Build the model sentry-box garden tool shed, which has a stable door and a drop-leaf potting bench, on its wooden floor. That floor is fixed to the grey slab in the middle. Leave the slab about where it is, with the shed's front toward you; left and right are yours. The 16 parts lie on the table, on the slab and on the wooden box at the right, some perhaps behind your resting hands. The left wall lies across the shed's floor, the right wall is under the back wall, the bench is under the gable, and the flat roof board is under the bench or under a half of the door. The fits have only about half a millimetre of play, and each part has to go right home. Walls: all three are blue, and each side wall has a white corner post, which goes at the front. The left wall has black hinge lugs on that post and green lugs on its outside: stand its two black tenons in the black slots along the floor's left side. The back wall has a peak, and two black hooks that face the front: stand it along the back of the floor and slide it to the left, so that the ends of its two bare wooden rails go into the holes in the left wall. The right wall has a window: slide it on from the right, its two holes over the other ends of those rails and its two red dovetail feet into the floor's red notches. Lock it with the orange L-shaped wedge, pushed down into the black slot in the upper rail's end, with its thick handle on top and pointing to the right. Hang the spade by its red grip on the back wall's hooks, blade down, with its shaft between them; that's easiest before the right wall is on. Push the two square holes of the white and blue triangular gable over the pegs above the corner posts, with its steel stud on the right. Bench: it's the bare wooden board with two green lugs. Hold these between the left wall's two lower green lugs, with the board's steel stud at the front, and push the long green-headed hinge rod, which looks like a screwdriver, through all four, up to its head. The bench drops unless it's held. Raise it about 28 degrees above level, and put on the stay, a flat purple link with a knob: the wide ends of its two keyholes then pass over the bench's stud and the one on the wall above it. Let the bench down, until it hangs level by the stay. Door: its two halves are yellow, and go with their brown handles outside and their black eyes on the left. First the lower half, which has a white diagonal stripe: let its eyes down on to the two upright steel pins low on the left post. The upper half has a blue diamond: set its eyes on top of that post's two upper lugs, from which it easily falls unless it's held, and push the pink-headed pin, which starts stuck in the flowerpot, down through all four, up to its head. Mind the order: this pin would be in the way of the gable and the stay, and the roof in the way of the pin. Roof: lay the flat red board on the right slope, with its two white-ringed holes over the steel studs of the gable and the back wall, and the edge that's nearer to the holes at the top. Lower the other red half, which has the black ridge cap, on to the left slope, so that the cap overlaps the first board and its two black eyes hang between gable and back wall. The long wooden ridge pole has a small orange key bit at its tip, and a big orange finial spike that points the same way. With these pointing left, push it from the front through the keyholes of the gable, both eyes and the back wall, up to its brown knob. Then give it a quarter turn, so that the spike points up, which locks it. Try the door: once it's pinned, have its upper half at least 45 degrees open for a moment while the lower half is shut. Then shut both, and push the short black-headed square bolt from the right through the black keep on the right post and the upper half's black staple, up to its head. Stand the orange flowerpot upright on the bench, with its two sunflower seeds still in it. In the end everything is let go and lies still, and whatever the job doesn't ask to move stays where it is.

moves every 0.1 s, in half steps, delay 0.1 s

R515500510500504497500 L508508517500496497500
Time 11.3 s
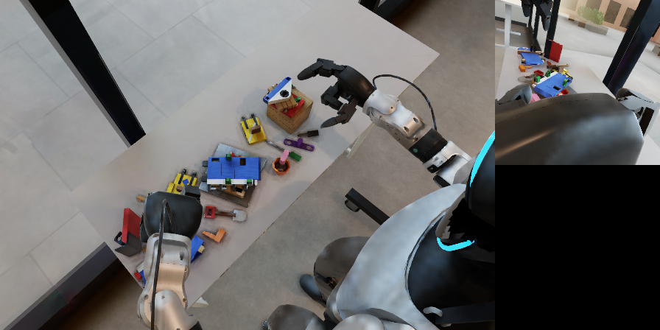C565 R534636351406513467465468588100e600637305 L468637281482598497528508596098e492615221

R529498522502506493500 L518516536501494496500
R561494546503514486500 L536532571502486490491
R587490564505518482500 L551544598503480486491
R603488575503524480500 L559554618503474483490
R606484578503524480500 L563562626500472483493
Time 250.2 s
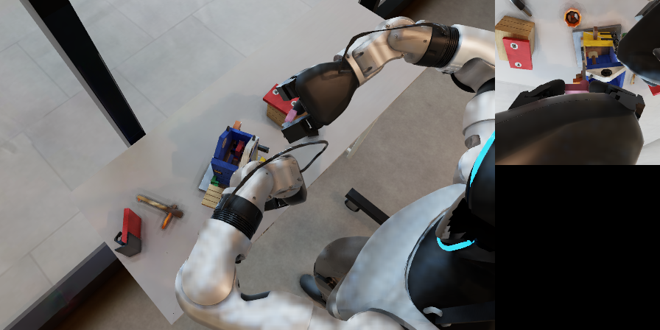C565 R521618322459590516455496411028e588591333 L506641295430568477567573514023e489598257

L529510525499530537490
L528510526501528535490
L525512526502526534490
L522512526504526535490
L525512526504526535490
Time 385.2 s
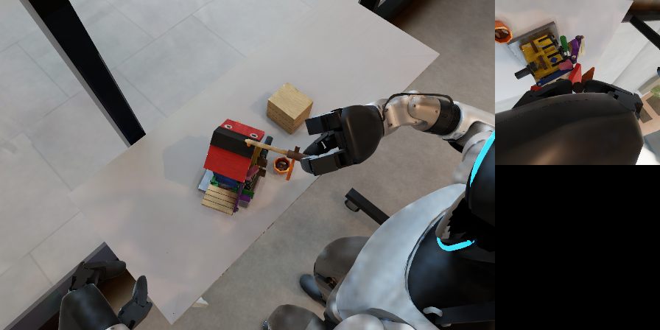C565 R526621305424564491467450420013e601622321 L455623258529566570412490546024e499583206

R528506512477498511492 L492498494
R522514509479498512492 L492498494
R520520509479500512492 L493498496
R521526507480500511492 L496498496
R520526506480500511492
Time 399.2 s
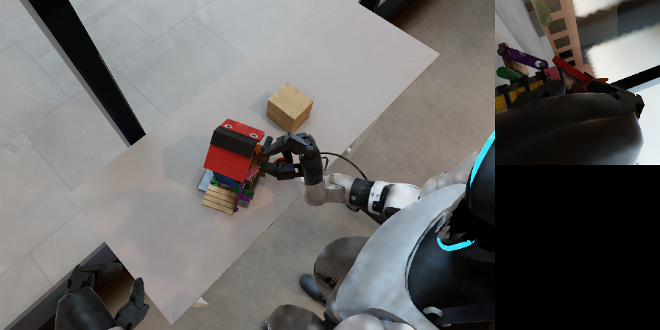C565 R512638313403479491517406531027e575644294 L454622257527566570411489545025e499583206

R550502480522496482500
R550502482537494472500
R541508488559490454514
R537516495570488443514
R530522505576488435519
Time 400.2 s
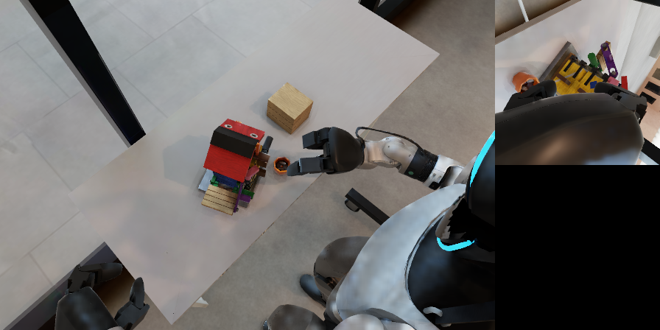C565 R526648311421560492451429450048e600638303 L454622257527566570411489545025e499583206

R495542547575492436508
R491544548572492436506
R494540539555494450505
R498532532540496464505
R504520521520500481505
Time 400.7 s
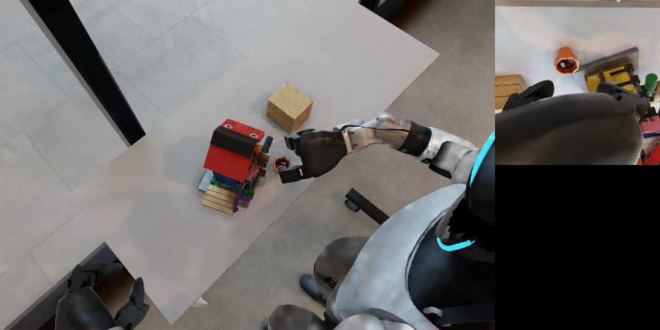C565 R524657319452584526438488422052e596633314 L454622257527566570411489545025e499583206

R504508518510502490500
R504502513
R504498513
R503496511
R503496511
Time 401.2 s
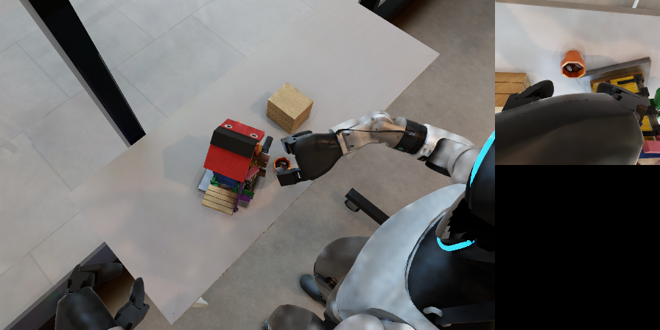C565 R524659320457585530439497421052e594632315 L454622257527566570411489545025e499583206

R501496510
R501496507
R501498504
hold
hold
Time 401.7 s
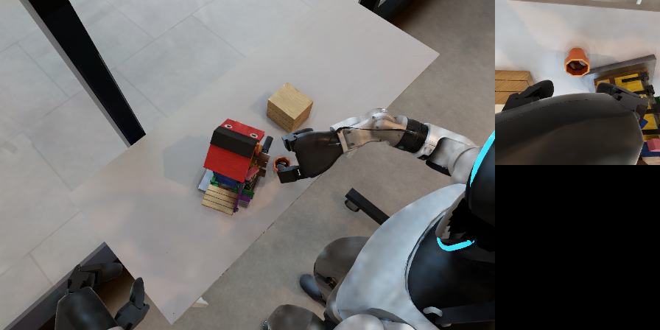C565 R524659321458585532438498422053e594632316 L454622257527566570411489545025e499583206

hold
Re508480517
Re512456536
R497502494e508440548
R497502494e499436548
R503506497e492430547
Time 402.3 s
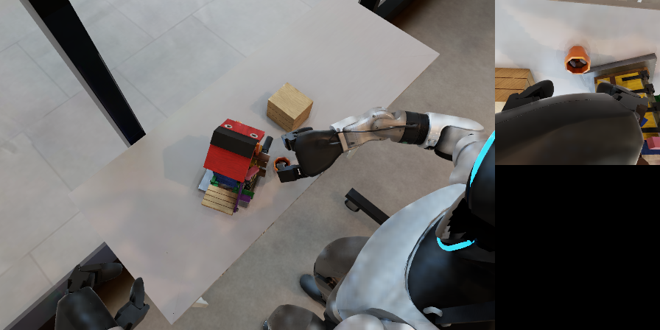C565 R524658322457584532438499421053e595626320 L454622257527566570411489545025e499583206

R507506502e485424545
R511506512500508497500e477418545
R514510514500510497500e468418539
R518510522501510496500e460420533
R521510524503510494500e463432525
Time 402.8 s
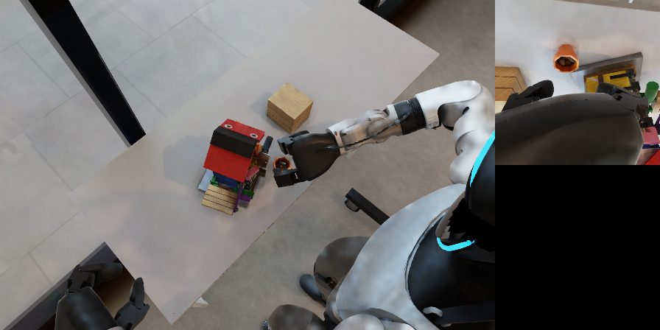C565 R522657318454584528441495419053e590613330 L454622257527566570411489545025e499583206

R525512526504510493500
R514502526506510497500
R502492523507506502500
R495486518506502503500
R497490511
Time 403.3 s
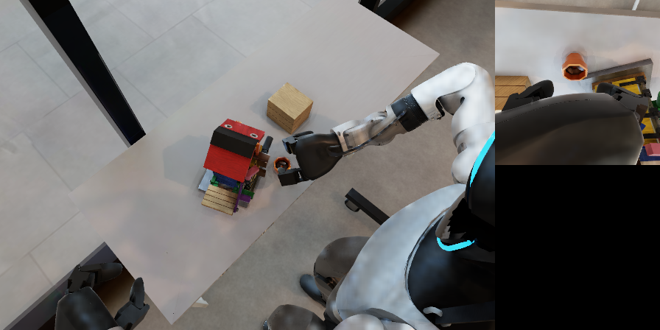C565 R525660320458586530437496422053e587607332 L454622257527566570411489545025e499583206

R498496507
R501500504
hold
hold
hold
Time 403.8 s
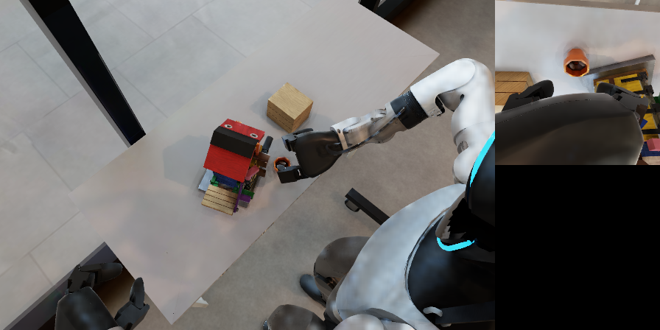C565 R524659321457585531438497422053e586605333 L454622257527566570411489545025e499583206

hold
R501512501503502500496
R503524500
R501540501
R501548504504502499500
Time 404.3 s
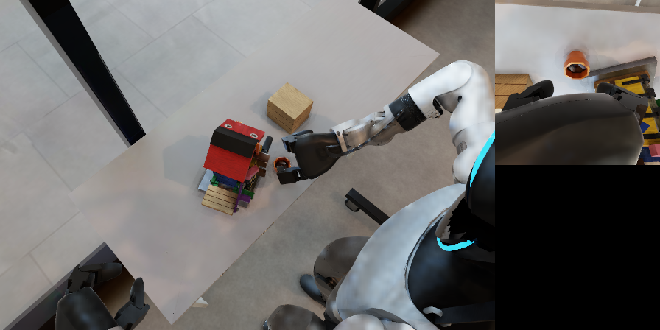C565 R524661321458585531437497422053e585607332 L454622257527566570411489545025e499583206

R496544510
R493534513
R491528514
R494530514
R496524510
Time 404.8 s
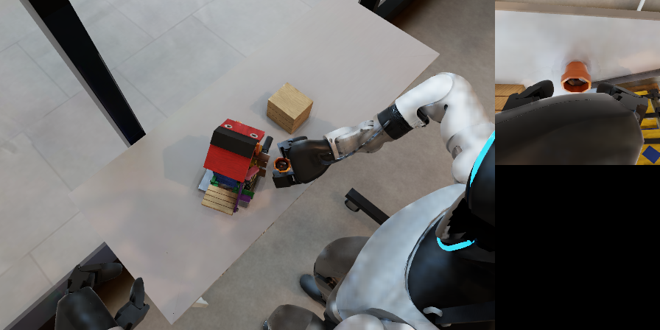C565 R522669322457584533437498423053e581612331 L454622257527566570411489545025e499583206

R497518508
R500510503499500499486
R501508499499500499486
R501504499499500499491
R501504499
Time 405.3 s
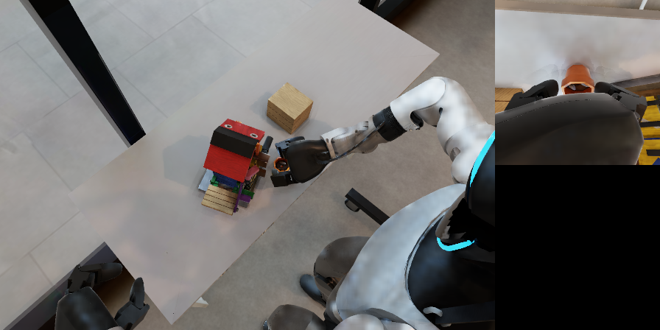C565 R522671324458584533437499423042e580614331 L454622257527566570411489545025e499583206

R501504499
hold
hold
R501502499497500500475
R500500500499500501475
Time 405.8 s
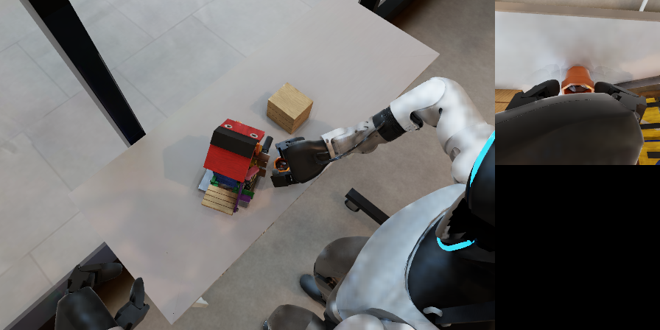C565 R522672324458585533437499423039e580614331 L454622257527566570411489545025e499583206

R500500500500500500481
R500500500500500500481
R500500500500500500481
R500496500
R499490499
R499478499
R497466497
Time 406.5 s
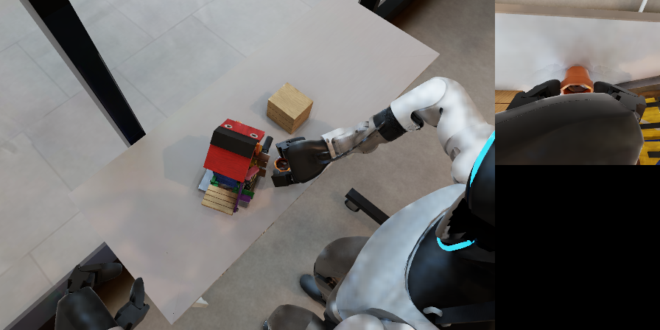C565 R522671324459585533436498423037e580614331 L454622257527566570411489545025e499583206

R497472500
R497484497
R496492499
R496494501
R496494501
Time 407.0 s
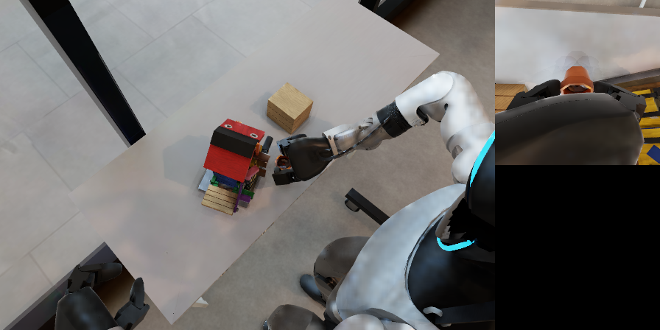C565 R522668323459585532436498423037e581611332 L454622257527566570411489545025e499583206

R496494501
R497494500
R499496501
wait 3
R501496499
R503492497
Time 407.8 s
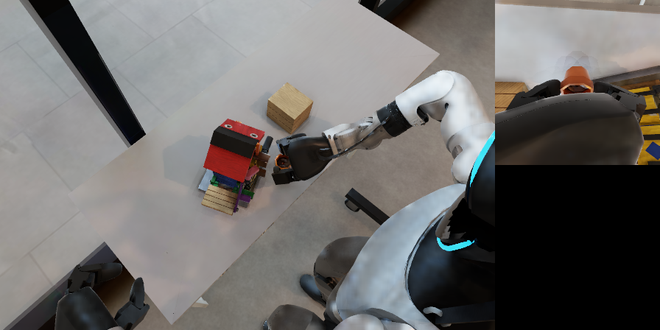C565 R522667323458585532436498423037e581611332 L454622257527566570411489545025e499583206

R507480487500502500490
R512472478
R512458458501508501490
R512448444501514501490
R503440428500520503490
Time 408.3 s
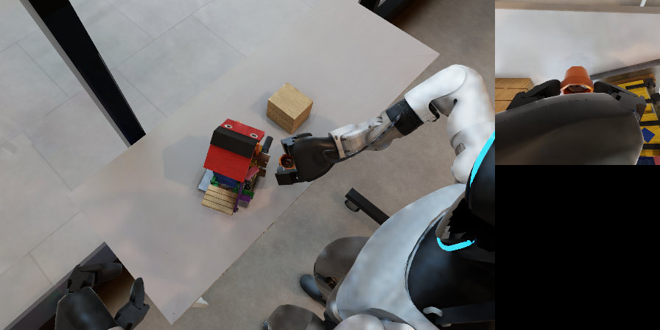C565 R524661320460584535433499426037e584609332 L454622257527566570411489545025e499583206

R496438424499524501490
R482440420497526503490
R472438425499526504490
R462442429500526503490
R454442436501526504490
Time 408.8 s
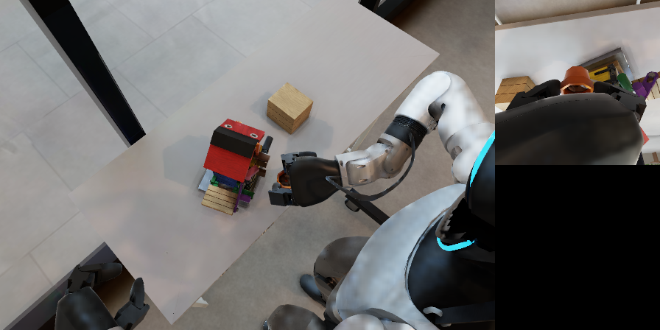C565 R520649304467584542421499439037e577612331 L454622257527566570411489545025e499583206

R446450444501526504490
R440458452503528503490
R431468463503528503490
R423474469504528504490
R417486489504528501490
